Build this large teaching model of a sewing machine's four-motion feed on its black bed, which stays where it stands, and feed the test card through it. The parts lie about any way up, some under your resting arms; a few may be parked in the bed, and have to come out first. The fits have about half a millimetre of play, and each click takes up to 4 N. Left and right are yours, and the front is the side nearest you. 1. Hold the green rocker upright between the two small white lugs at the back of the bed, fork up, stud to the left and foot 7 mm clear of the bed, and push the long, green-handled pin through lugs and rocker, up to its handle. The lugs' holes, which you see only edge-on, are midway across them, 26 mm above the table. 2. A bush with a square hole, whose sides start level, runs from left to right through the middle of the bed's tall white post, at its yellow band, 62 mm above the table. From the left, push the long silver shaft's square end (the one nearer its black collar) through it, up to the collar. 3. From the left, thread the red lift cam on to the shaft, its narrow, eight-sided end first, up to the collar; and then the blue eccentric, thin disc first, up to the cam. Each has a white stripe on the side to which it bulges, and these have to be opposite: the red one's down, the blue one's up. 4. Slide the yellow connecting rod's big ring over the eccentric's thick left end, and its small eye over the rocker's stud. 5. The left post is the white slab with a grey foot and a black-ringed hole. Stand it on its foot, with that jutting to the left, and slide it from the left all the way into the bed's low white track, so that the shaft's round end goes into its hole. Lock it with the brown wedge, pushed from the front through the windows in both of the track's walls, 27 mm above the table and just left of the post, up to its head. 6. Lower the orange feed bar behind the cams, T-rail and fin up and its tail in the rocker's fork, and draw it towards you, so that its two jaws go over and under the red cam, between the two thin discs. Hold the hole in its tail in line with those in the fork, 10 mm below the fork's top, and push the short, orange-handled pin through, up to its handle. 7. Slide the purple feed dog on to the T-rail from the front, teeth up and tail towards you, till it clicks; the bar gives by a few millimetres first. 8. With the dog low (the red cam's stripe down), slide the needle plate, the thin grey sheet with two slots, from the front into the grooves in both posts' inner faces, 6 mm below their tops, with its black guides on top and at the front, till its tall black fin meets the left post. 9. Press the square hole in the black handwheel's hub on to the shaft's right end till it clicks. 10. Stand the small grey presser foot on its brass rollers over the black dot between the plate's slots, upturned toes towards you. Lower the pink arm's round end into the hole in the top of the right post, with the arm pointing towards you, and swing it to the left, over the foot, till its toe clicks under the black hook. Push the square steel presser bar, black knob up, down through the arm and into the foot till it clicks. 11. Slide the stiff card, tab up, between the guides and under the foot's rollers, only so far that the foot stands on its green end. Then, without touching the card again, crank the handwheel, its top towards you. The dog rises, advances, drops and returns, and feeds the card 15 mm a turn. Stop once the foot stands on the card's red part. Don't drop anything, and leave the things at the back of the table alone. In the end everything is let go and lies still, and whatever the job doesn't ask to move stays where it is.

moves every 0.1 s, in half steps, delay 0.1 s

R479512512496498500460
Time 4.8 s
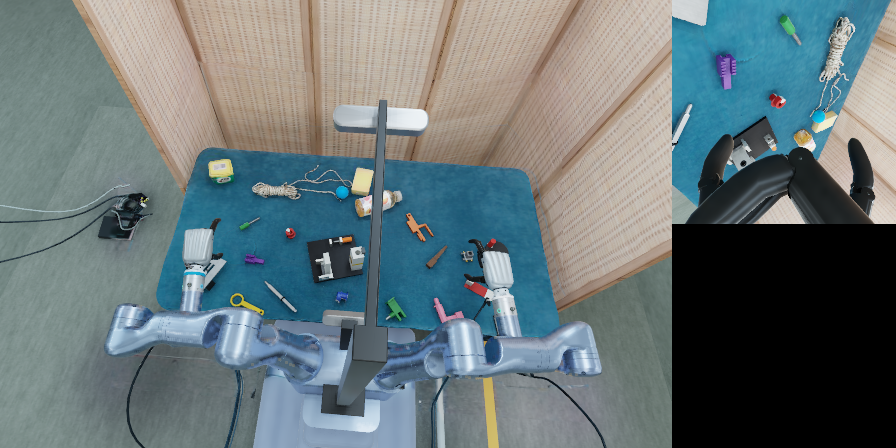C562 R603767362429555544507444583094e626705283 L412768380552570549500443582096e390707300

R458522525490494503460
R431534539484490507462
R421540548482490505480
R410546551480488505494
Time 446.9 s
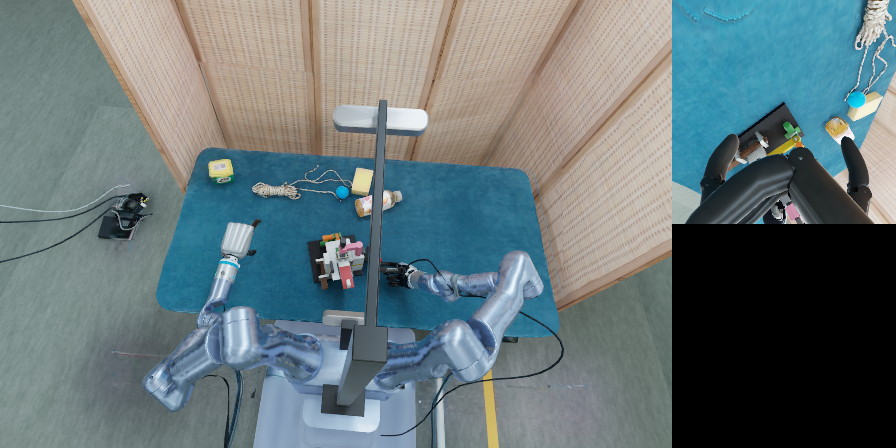C562 R539805371416492553523584550088e608709325 L437780387554577532519451585087e404733273

R495502512
R495502514e487498515
R495502510
R495502508
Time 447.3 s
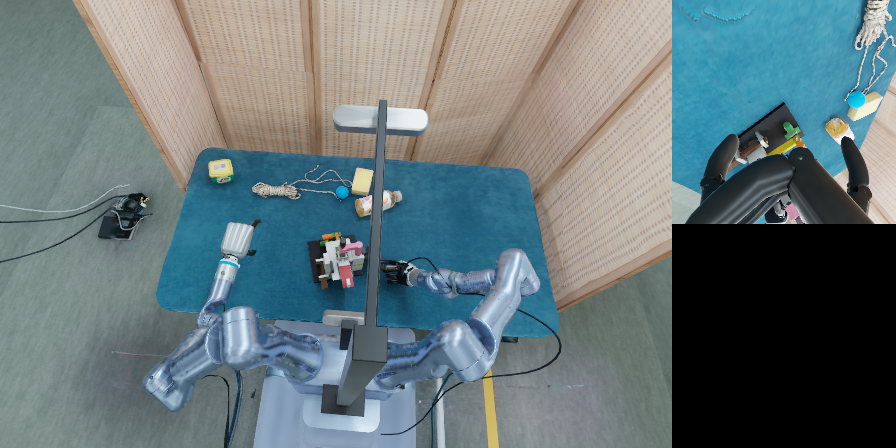C562 R538806374416491553523584550088e607709327 L437780387554577532519451585087e404733273

R495500510
R495500514
R497500508
R497498508
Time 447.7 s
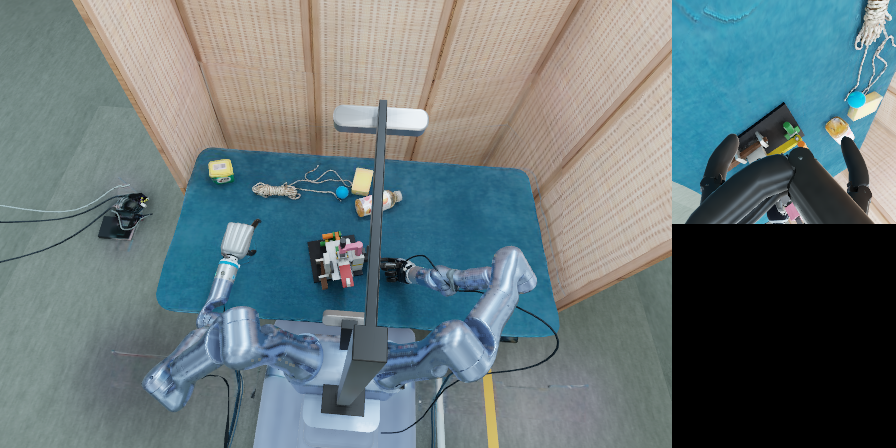C562 R538806376415492553523584550088e605709328 L437780387554577532519451585087e404733273

R495498512
R495496516
R497498508
R497496508
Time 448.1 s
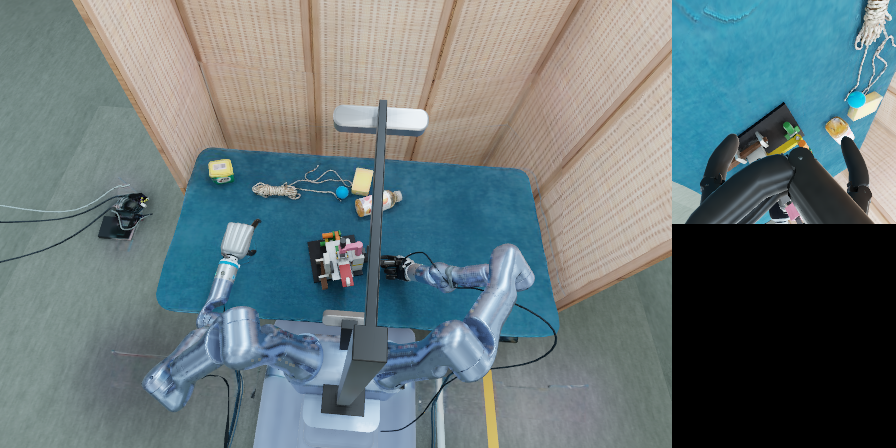C562 R537806378415492553523584550088e604708330 L437780387554577532519451585087e404733273

R497494512
R495492514
R499494510
R499494508
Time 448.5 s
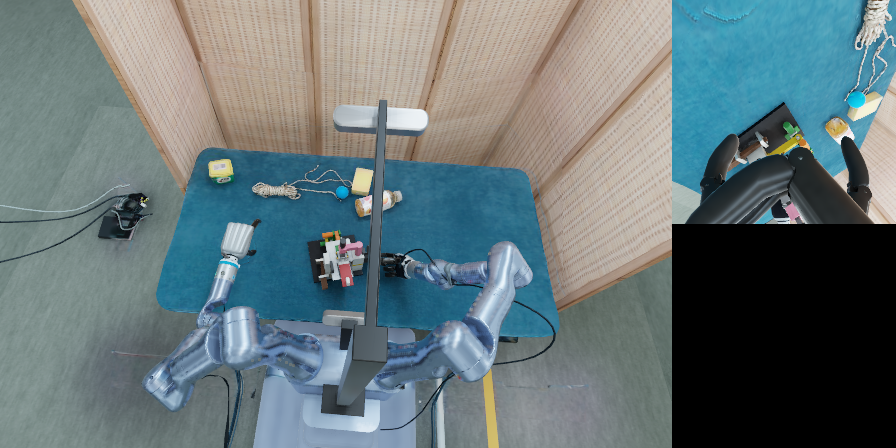C562 R537805380415491553523584550088e603707331 L437780387554577532519451585087e404733273

R499492512
R499488514
R499492510
R498492506
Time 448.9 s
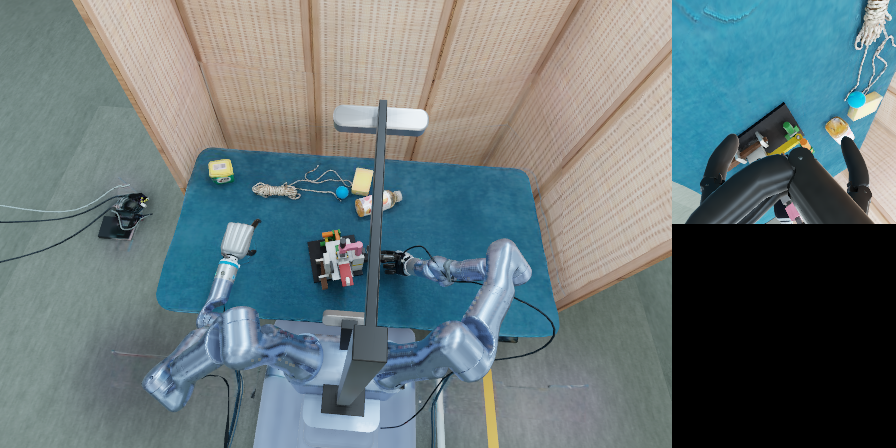C562 R536804382415491553523584550088e602706332 L437780387554577532519451585087e404733273

R499490508
R499486510
R498490506
R498490504
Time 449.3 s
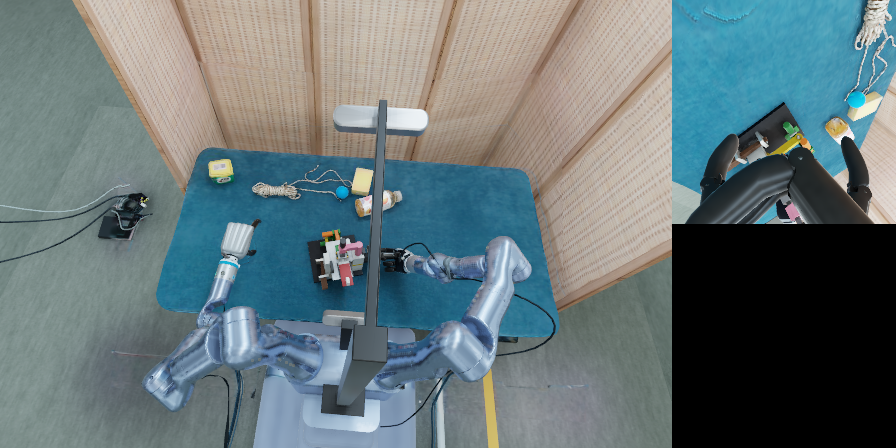C562 R536802384415491553523584550088e601704333 L437780387554577532519451585087e404733273

R498488504
R496484504
R496490502
R498490500
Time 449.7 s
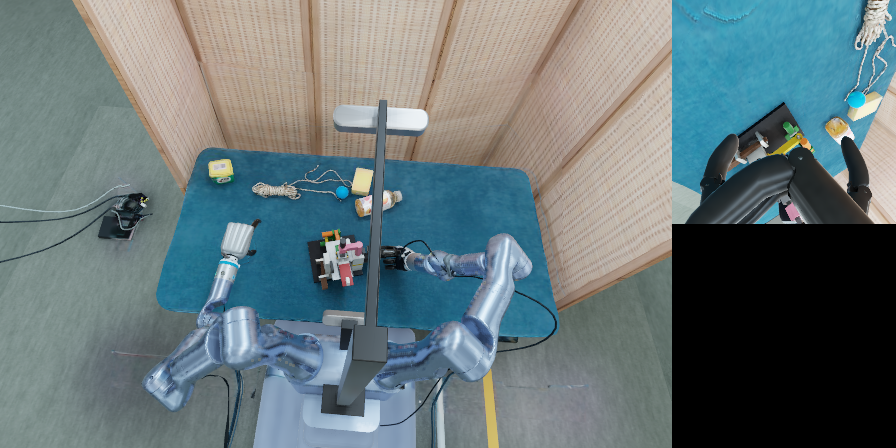C562 R536800385416491553523583550088e600701334 L437780387554577532519451585087e404733273

R498486500
R498484502
R498488500
R498488498
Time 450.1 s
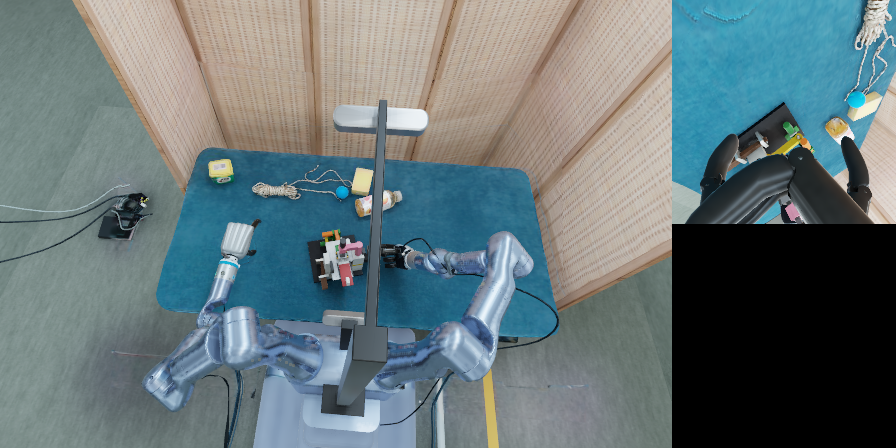C562 R536798385415491553523583550088e600699334 L437780387554577532519451585087e404733273

R498486496
R498484498
R500490498
R500496500
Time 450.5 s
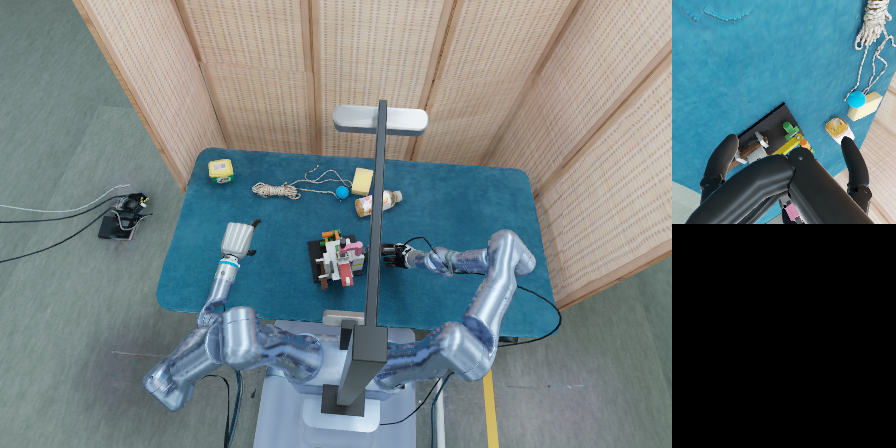C562 R536795385415491553523584550088e600697334 L437780387554577532519451585087e404733273

hold
hold
hold
R500488496
R499476492
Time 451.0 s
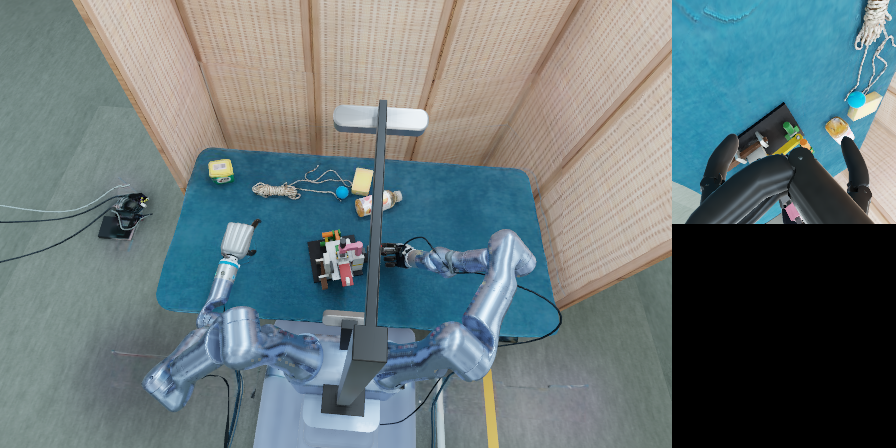C562 R536795385415491553523584550088e600696334 L437780387554577532519451585087e404733273

R503472486
R504472480
R506478473
R506482469
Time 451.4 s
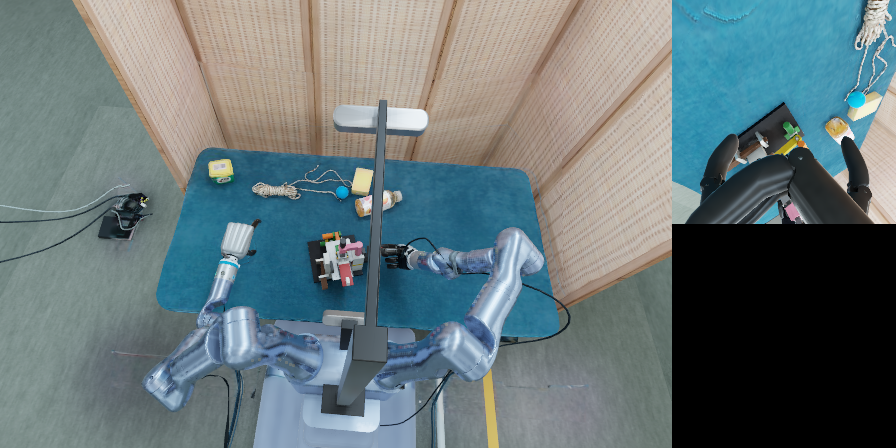C562 R536790381415492552522584550088e602691332 L437780387554577532519451585087e404733273

R507490465
R507496465
R508506467
R508512467
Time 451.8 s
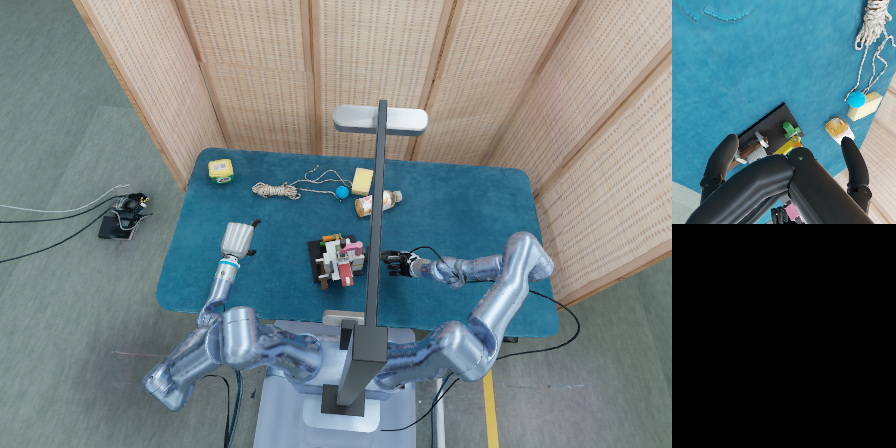C562 R538788373415491553523584550088e607692328 L437780387554577532519451585087e404733273

R506520471
R502526474
R501532482
R501534486
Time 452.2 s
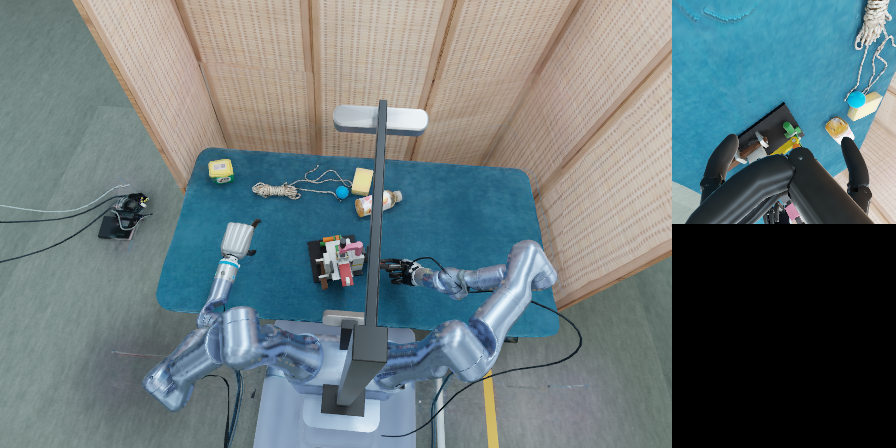C562 R539793368415492553523584550088e609696326 L437780387554577532519451585087e404733273

R502536496
R500536502
R497534510
R493532517
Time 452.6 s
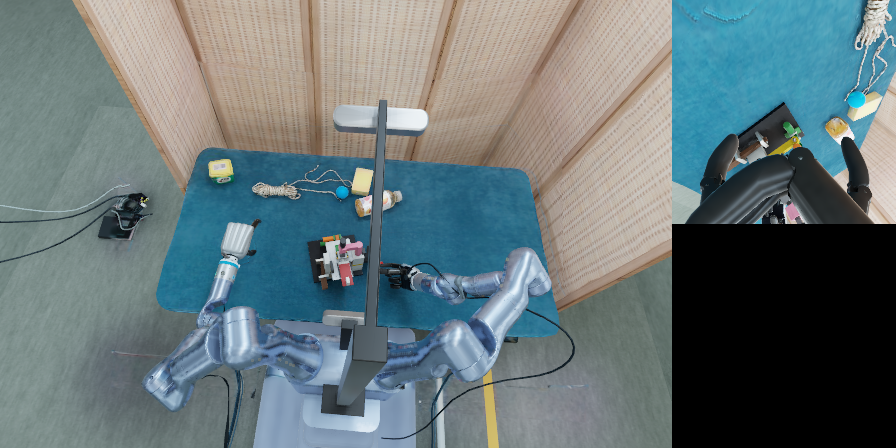C562 R539800368416492553523584550088e610704325 L437780387554577532519451585087e404733273

R492526523
R492520527
R490512533
R491506535
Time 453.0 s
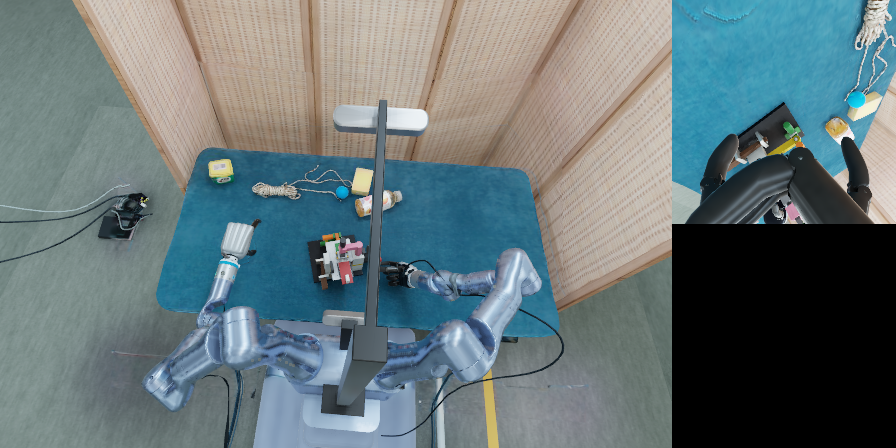C562 R539806373415492553523584550088e607708327 L437780387554577532519451585087e404733273

R491498535
R491494535
R490486533
R492480529
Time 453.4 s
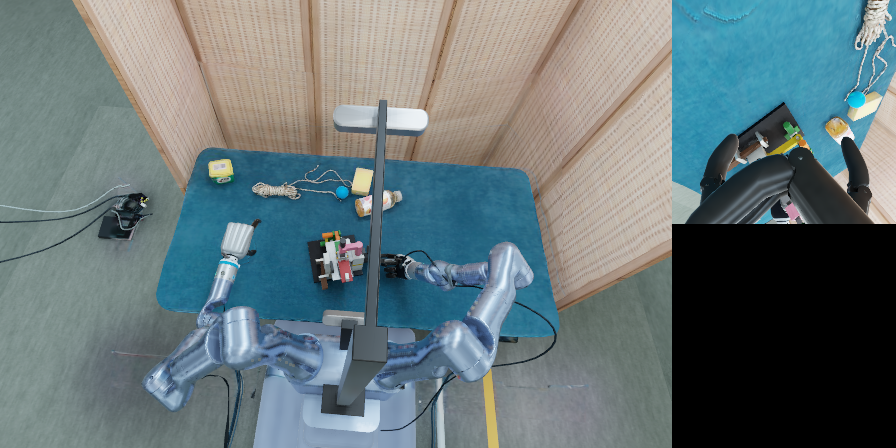C562 R537805380415491553523584550088e603707331 L437780387554577532519451585087e404733273

R494472525
R498468522
R497464512
R498462506
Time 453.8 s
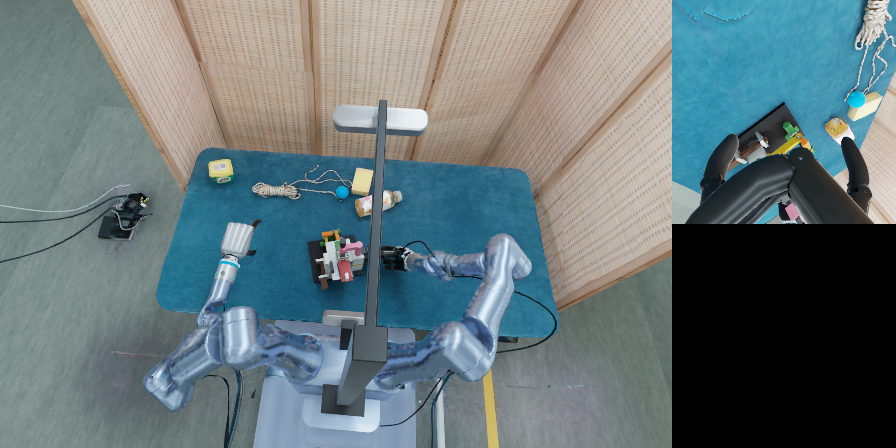C562 R536800385415491553523584550088e600701334 L437780387554577532519451585087e404733273

R500462496
R501464492
R503468484
R504470480
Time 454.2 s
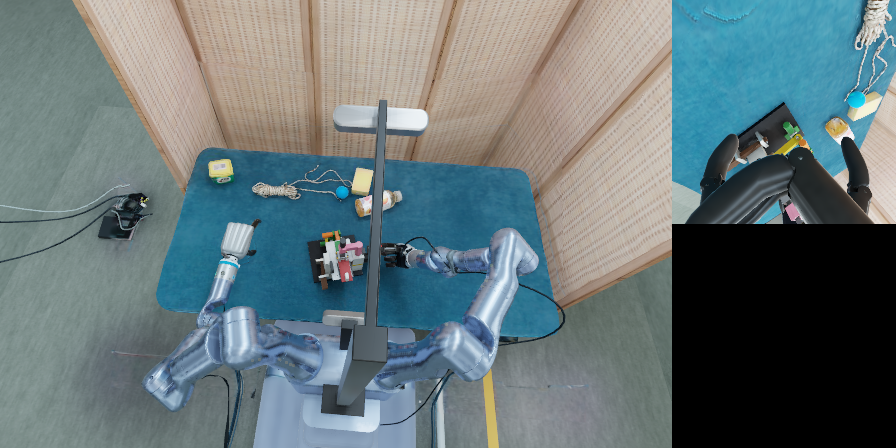C562 R536792384415491552522584550088e601694333 L437780387554577532519451585087e404733273

R506478473
R506482469
R507490465
R507496465
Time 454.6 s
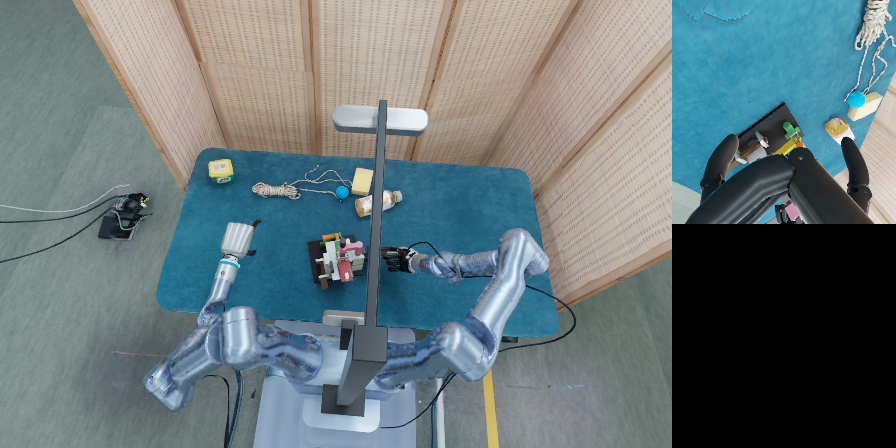C562 R537788377415491553522584550088e604690331 L437780387554577532519451585087e404733273

R508506467
R506512469
R506520471
R504526472
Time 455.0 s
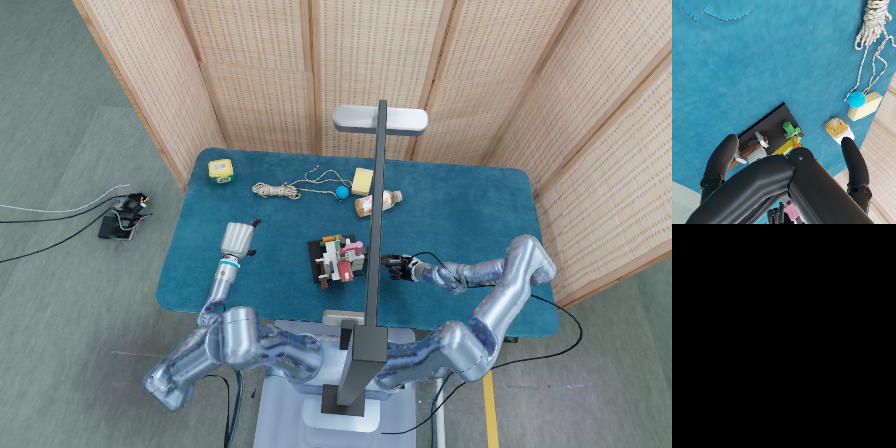C562 R539790371415492553523584550088e608693327 L437780387554577532519451585087e404733273

R500532480
R499534486
R500536496
R500536502
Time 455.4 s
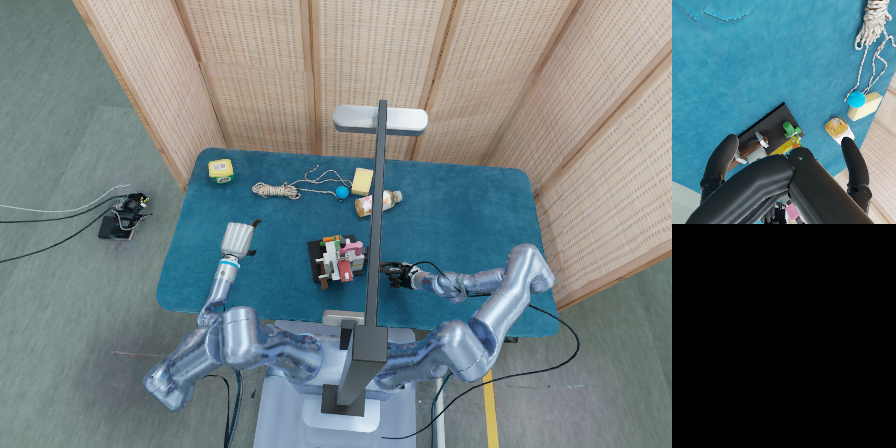C562 R539796367415492553523584550088e610700325 L437780387554577532519451585087e404733273

R497534510
R495532516
R494526523
R492520529
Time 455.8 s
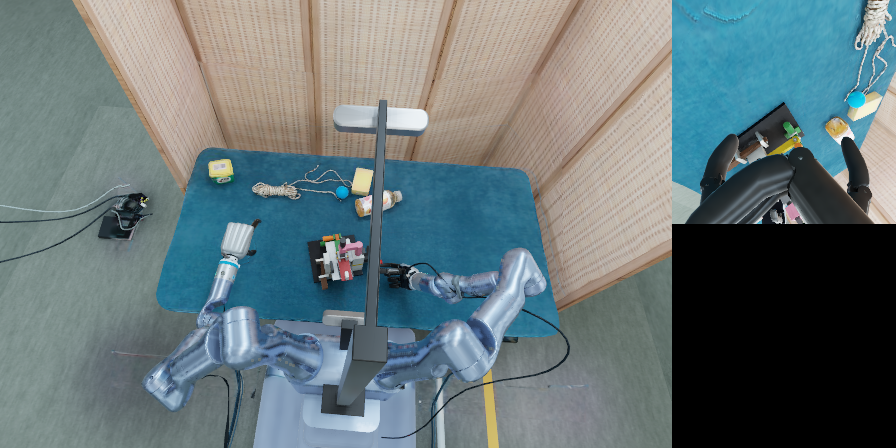C562 R539804370416492553523584550088e608706326 L437780387554577532519451585087e404733273

R490512533
R489506535
R489498537
R491492535
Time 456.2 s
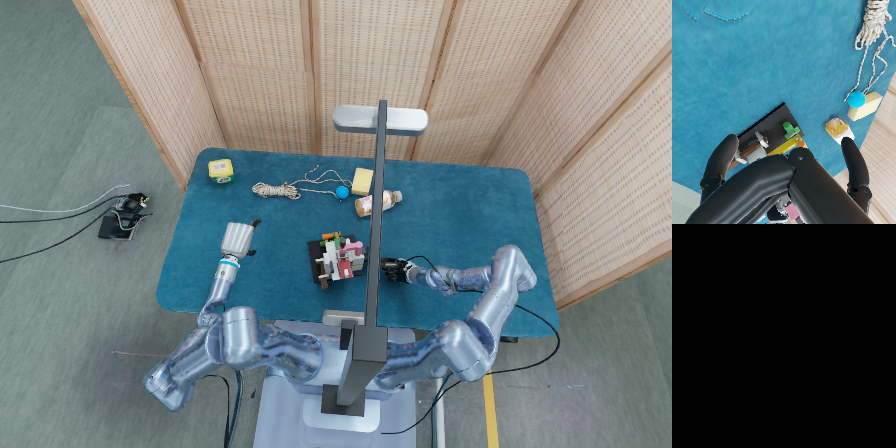C562 R538806377415492553523584550088e605708329 L437780387554577532519451585087e404733273

R492486531
R492480529
R496472526
R498468522
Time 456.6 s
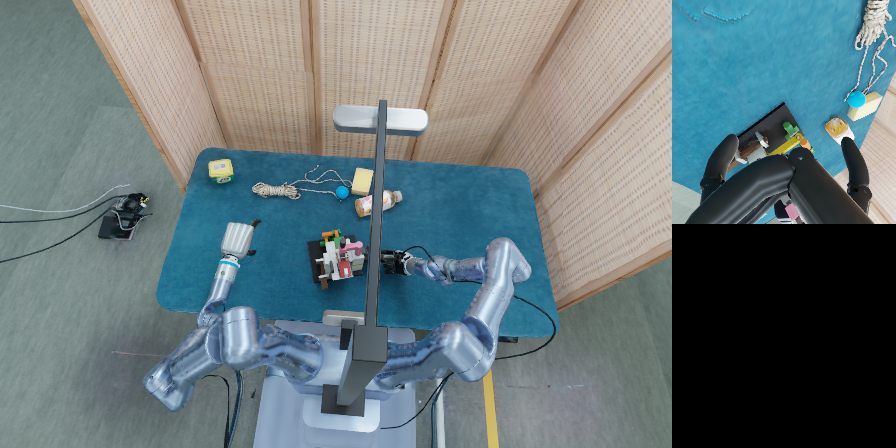C562 R536802383415491553522584550088e601703333 L437780387554577532519451585087e404733273

R499464512
R496462504
R498478502
R498494500
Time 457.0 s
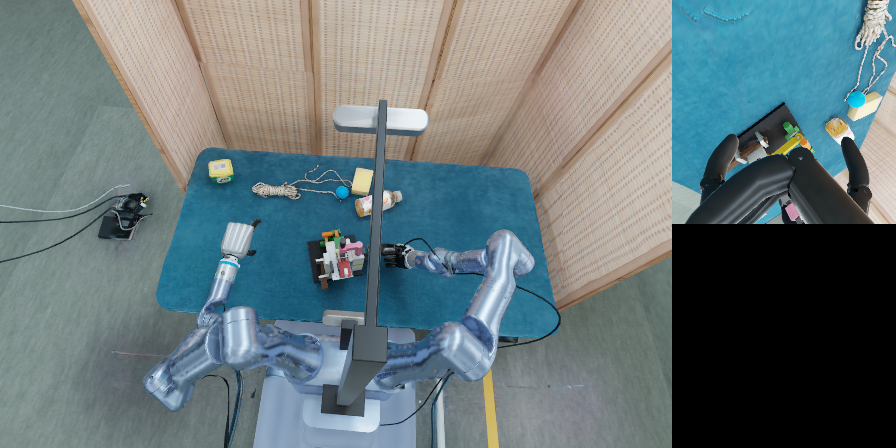C562 R536796385415491553523583550089e600698334 L437780387554577532519451585087e404733273

hold
hold
hold
R498488494
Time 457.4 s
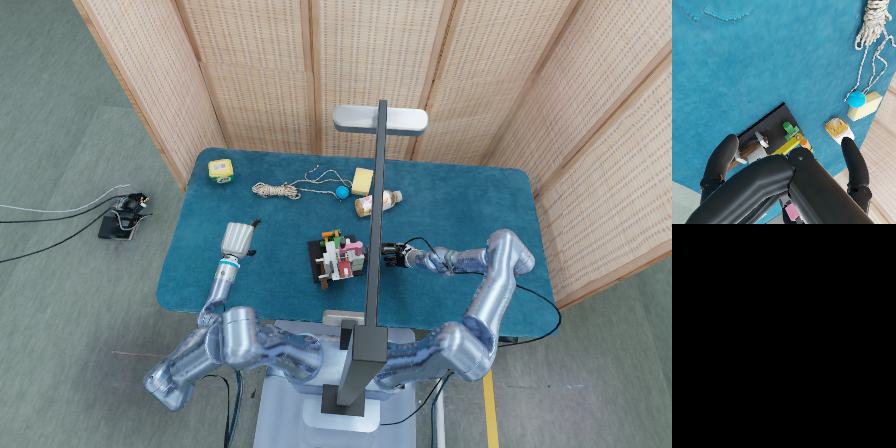C562 R536796385415491553523583550089e600696334 L437780387554577532519451585087e404733273

R499476492
R503470488
R505470484
R506474477
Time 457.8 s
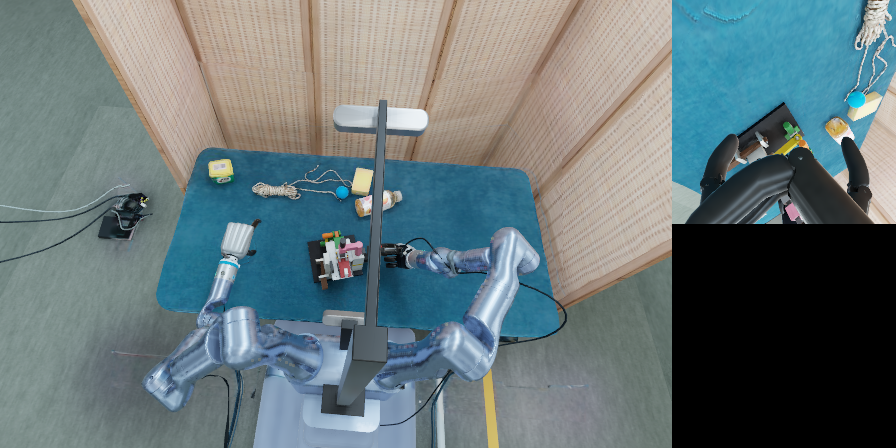C562 R536791383415491552522584550089e601693333 L437780387554577532519451585087e404733273

R508478473
R510488469
R510494467
R508504467
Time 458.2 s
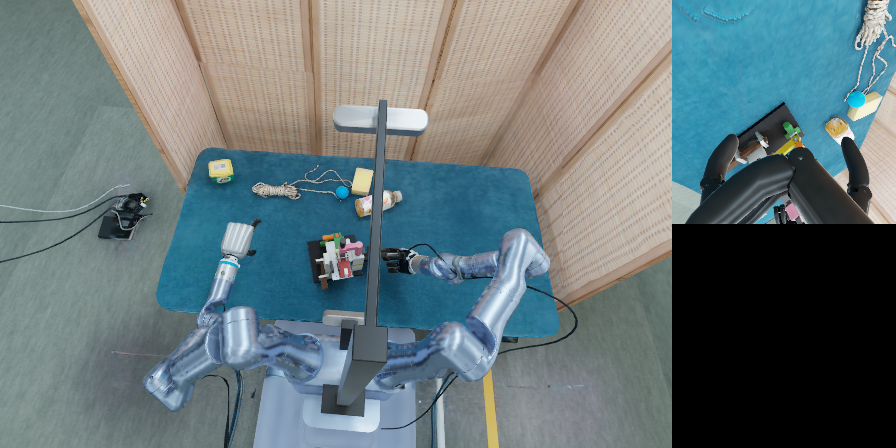C562 R537788376415491553522584550089e604690330 L437780387554577532519451585087e404733273

R508510469
R506518471
R506524471
R502528480
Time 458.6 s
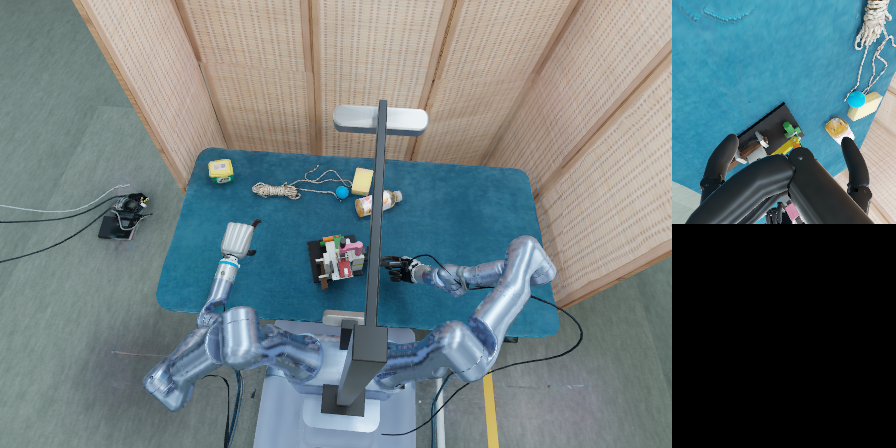C562 R539791370415492553523584550089e608694327 L437780387554577532519451585087e404733273

R501532486
R502536494
R502538500
R499536510
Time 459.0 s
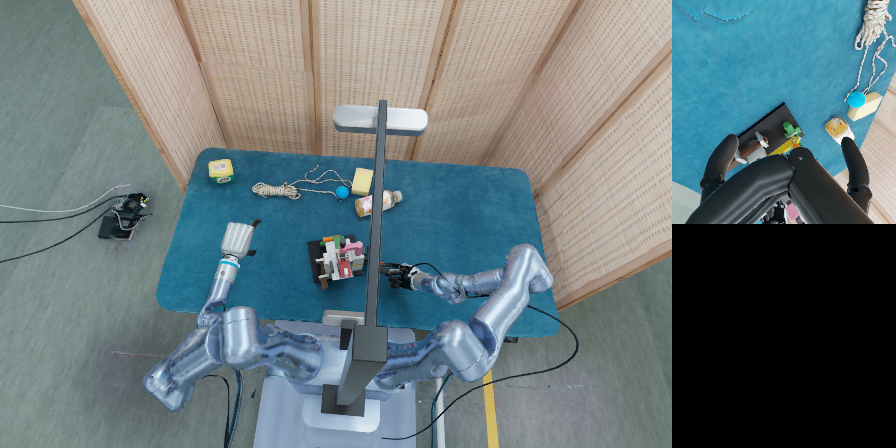C562 R539798367415491553523584550089e609701326 L437780387554577532519451585087e404733273

R497534514
R496528522
R494524527
R492514533
